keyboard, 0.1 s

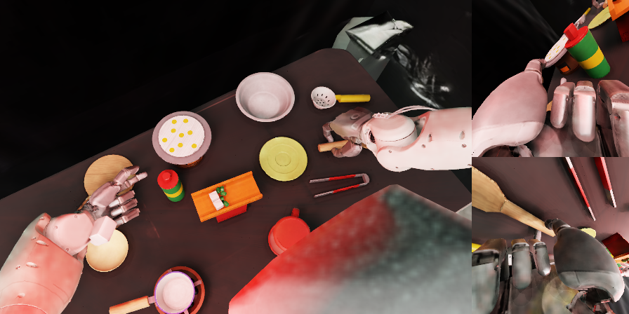R 261 803 382, -7 100 -3, 17 -2 -99, 17, tips -42 -84 195, -38 -107 195, -23 -78 100, -3 -80 92, 15 -86 82. L -224 724 269, 77 -9 63, 2 99 11, 54, tips -49 71 197, -49 136 198, -19 78 98, 1 79 92, 19 85 82. Camera 817, 0 92 40, 100 0 0

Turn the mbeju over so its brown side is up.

R> x17 L> x1
